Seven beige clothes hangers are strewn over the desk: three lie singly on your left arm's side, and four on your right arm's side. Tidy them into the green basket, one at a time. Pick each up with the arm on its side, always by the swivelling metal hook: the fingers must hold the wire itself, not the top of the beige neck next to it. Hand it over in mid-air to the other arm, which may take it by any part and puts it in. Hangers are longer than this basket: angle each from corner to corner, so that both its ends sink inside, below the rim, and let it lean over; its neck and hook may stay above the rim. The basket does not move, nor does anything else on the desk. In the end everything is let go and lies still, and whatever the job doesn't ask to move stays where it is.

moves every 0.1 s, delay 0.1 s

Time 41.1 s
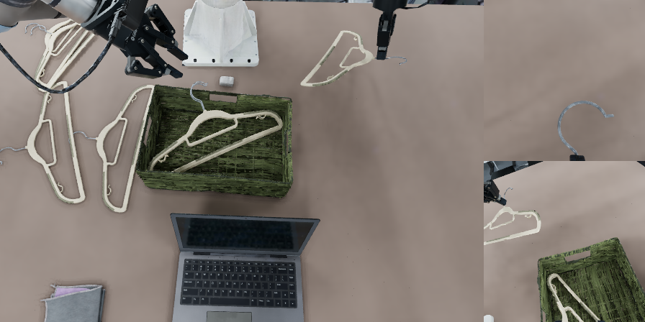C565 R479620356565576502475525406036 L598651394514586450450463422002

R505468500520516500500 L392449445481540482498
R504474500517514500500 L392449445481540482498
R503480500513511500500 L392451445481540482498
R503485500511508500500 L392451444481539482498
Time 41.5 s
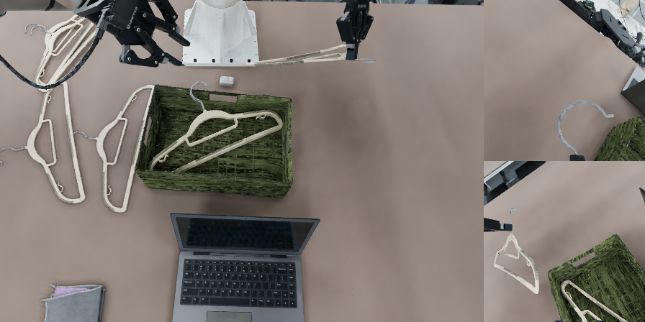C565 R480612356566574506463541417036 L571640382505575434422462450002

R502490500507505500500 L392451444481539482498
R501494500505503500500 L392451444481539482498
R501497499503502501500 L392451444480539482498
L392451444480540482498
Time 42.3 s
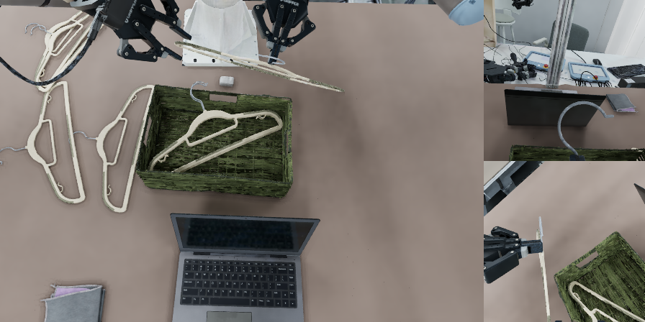C565 R481609356567574508458547422036 L519618357474554420404483520002

L434469466488525489498
L449476473490519491498
L465483481493513494498
L477489487496509496498
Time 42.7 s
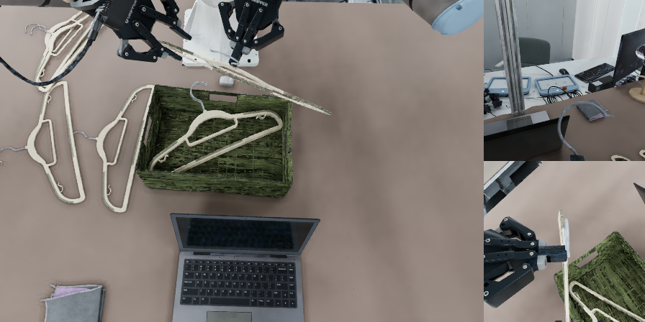C565 R481609356566574508457547423036 L501610349461548422410496543002

L487493492497505498498
L493496495499503499498
L497498497
L499499498
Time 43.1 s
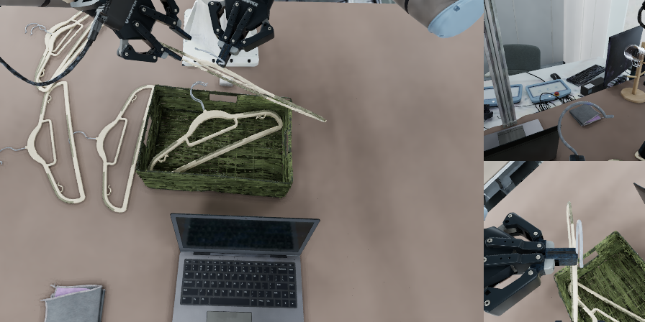C565 R481609356566574508457547423036 L497608347457547423412499548002

hold
hold
hold
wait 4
R505506501501501500500
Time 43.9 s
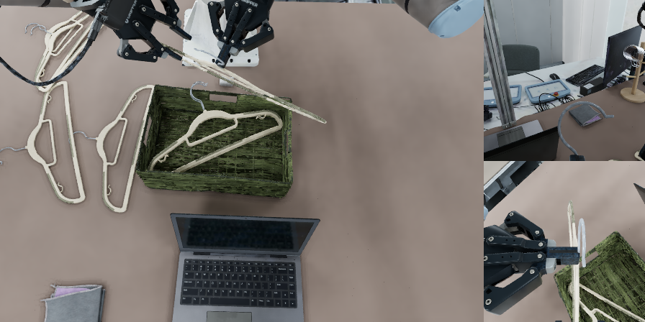C565 R481609356566574508457547423036 L497608346457547423412499548003

R510512502
R518522504501502500500
R525530505
R528532506
R529532506
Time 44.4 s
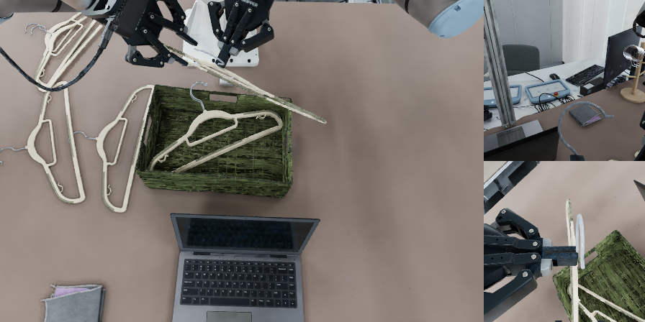C565 R484613356566574508456547423036 L497608346457547423412499548003

R523525505501501499464
R517517504501501499464
R511510503501500500464
R507505502
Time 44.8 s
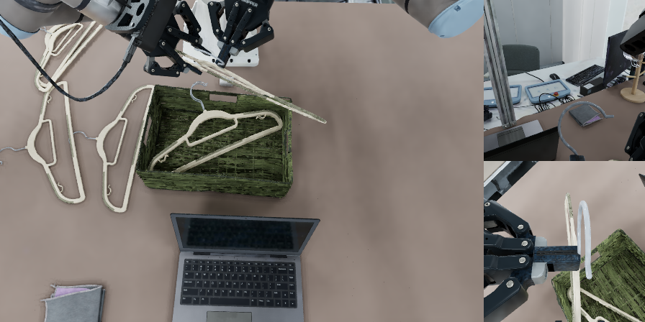C565 R489620357567574507456548424032 L497608346457547423412499548003

R505503501501500500473
R503501501500500500489
R502501501500500500495
R502501501500500500495
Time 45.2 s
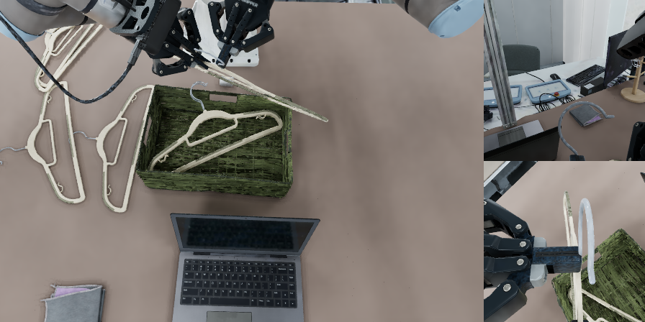C565 R490620357567574508456548424005 L497608346457547423412499548003

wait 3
L499500500500500500534
L499500500500500500534
L500499502500500500534
L501498504500500500534
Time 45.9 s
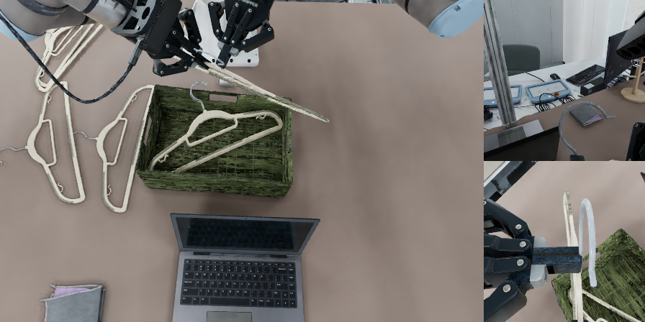C565 R491621357567574508456548424005 L497608346457547423412499548009

L509491515500500500521
L517484526500500500507
R500500500499498500495 L533480532504503500500
R499500499499497500495 L546478535507507500500
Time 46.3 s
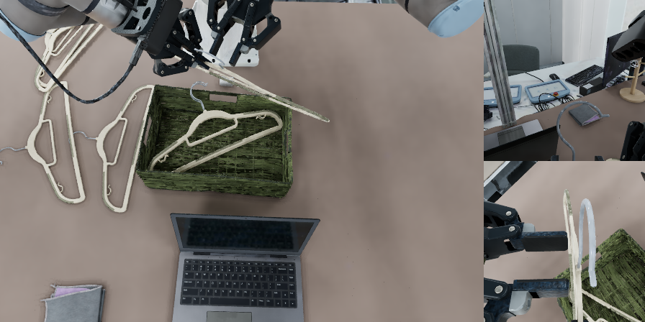C565 R491621357567574508456548424005 L498606349457547423412499548036

R498502496495490501495 L565482528514513500500
R496504493492484502495 L580487520520518500500
R493508487486473503495 L593490513524522500500
R491512483481464504495 L601492510528525500500
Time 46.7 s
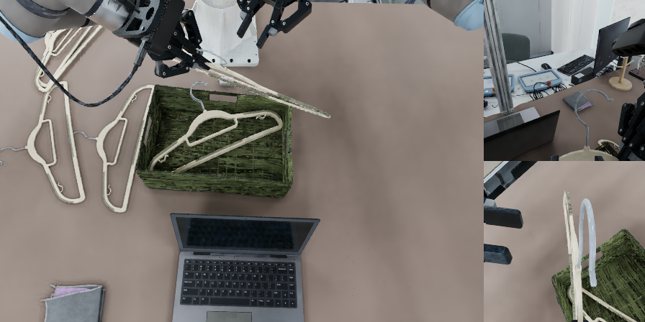C565 R491621357566575510461545420005 L512602355450555433417494556036

R490518480477457505495 L607492509529527500500
R489522478475452506495 L611492509531528500500
R488528477474450506495 L614493508531528500500
R488533476473450506495 L617493507532529500500
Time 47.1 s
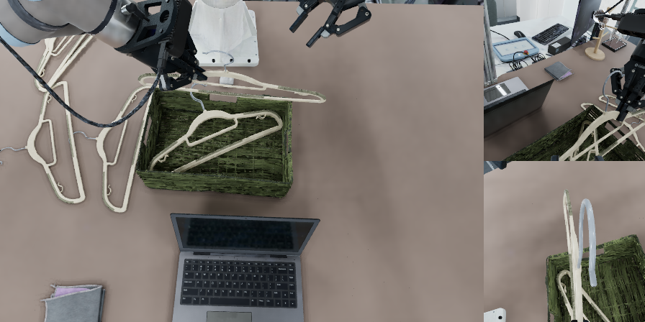C565 R489626353557580517489528405005 L534601357439567459431479569036

R489536478475453505495 L610493507530526501500
R489538480478457505495 L602492506527524501500
R491533484482466504495 L583492505522519501500
R494528489487474503495 L563493504516514501500
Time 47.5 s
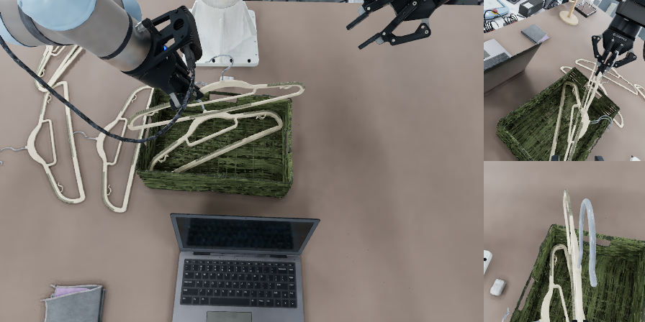C565 R486634348546587520527508404005 L559600357433574490446462575036

R496519493492483502495 L541495502510509500500
R498512495495490501495 L524496501506505500500
R499506497497495501495 L513498500503503500500
R499503498 L507498499
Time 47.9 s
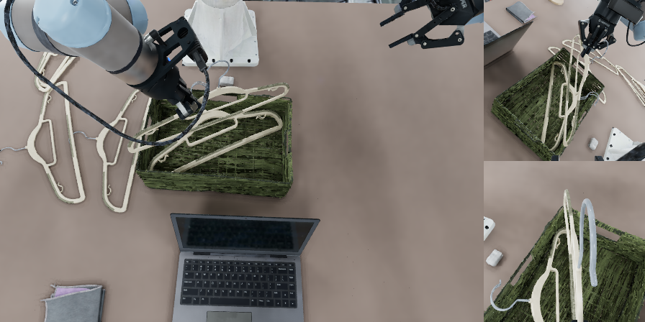C565 R485639346540589520543500410005 L570599358433574504454454576036

L504499499
L502499499
hold
hold
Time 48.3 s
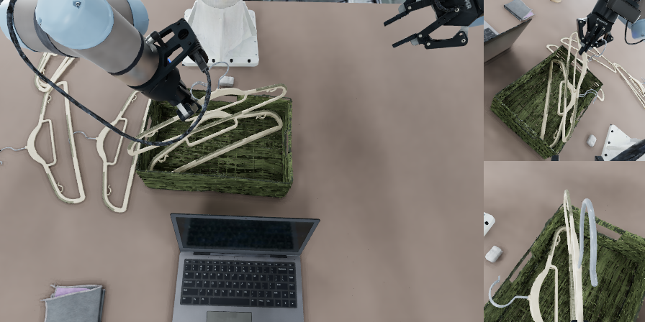C565 R484640345540590519544500410005 L572599358433574506455453576036

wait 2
R501507501
R501515501499501501496
R503526502
R504536503499501502495
R507540504
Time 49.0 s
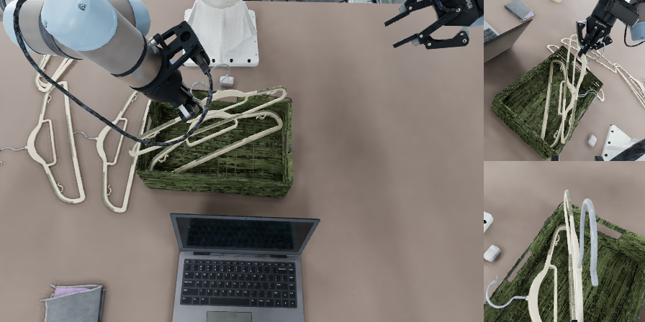C565 R485642346539590518544499410005 L572599358433574506454453576036

R510542506
R507541504501501500496
R504539503501501498495
R498537503497500494495
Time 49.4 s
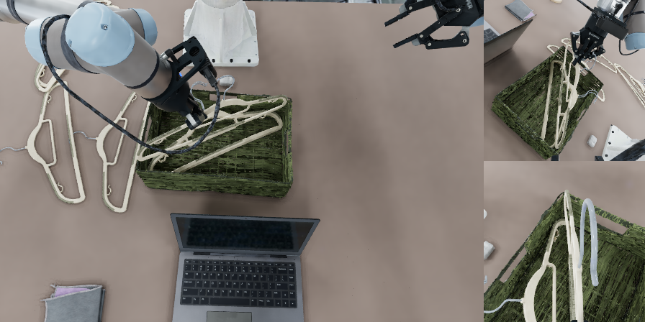C565 R487652347539591518544499410005 L572599358433574505454453576036

R494536505493500492495
R490537508486499488495
R488539512481499485495
R486540514476499482495
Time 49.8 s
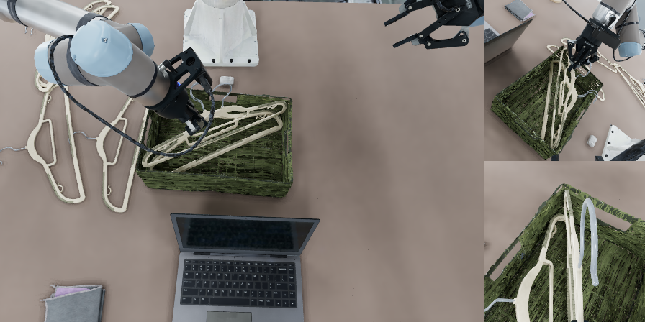C565 R487661348544589513544492410005 L572599358433574505454453576036

R486539516474499480495
R486537517473499480495
R486536517474499480495
R488529514479500484495
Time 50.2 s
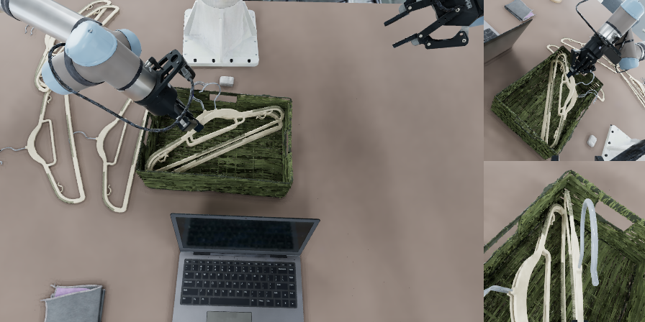C565 R484670351557582495542466416005 L572599358433574505454453576036

R489524511483500487495
R492516507489500492495
R494510504493500495495
R496506502496500497495
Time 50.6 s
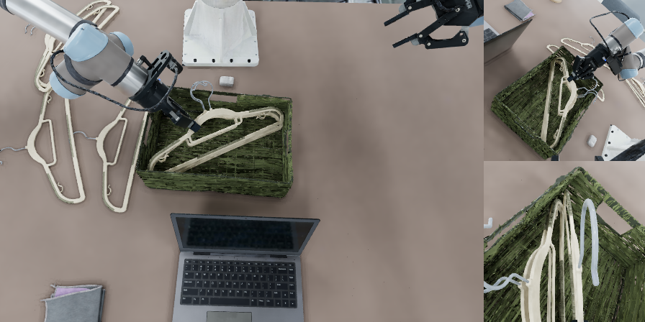C565 R482676354566573483537449422005 L572599358433574506454453576036

R497504501
R498502500
R498502500
R498501500
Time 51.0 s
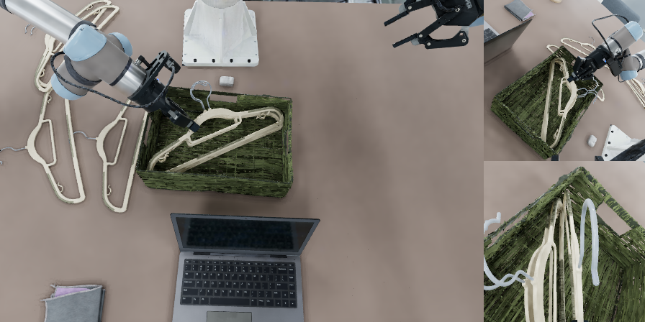C565 R481677355567572481536446424005 L572599358433574506454453576036

hold
hold
hold
hold
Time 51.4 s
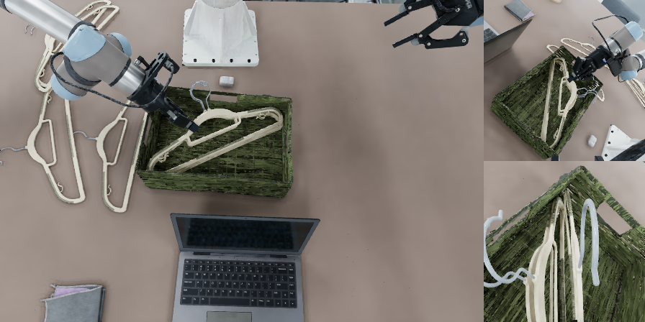C565 R481677355567572481536446424005 L572599358433574506454453576036

hold
R501500500501500500514
R501500500501500500514
R500499500501500500514
R500498499500500500514
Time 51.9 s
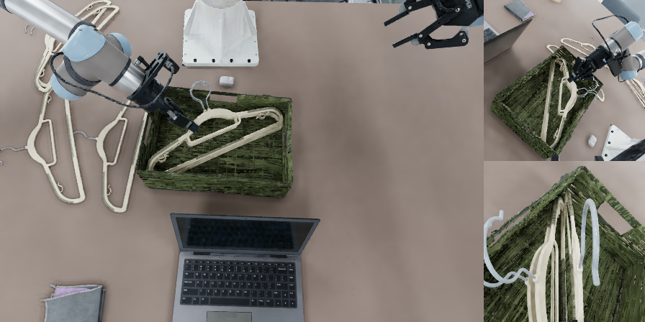C565 R481678355567572482536447423007 L572599358433574506454453576036

R493492500500500500510
R487485501
R482475503
R479467504
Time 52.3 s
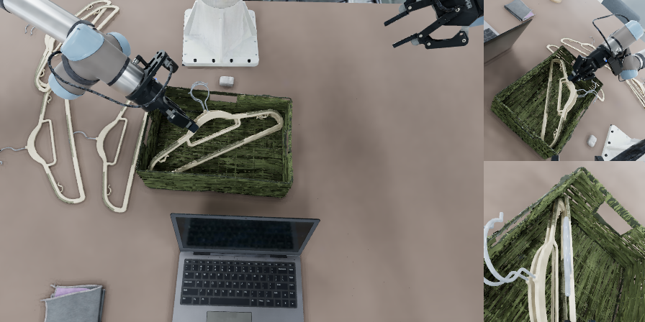C565 R480676355567572482536447423019 L572599358433574506454453576036

R479453506
R479442507499499501500
R475445513497494502500
R471451519496490503500
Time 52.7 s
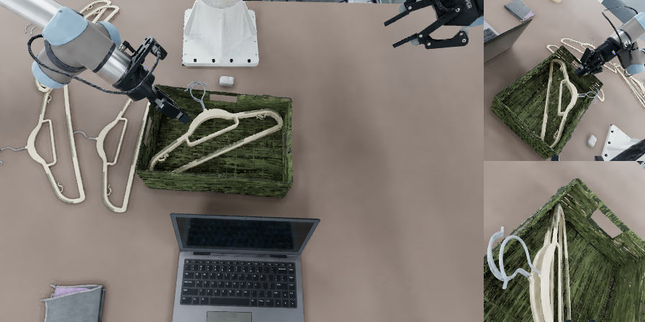C565 R475666356567572482537447423019 L572599358433574506454453576036

R460470533493482506500
R451487544491474508500
R437503560488465511500
R426513571486458513500
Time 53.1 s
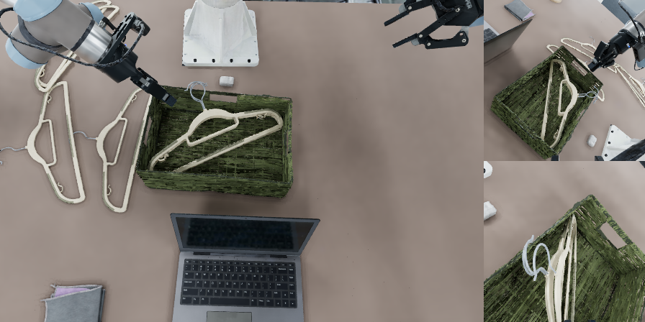C565 R466658364566574488549446432019 L572599358433574506454453576036

R418519580484453514506
R413522586483449515506
R411524588483448516508
R409524589483447516508
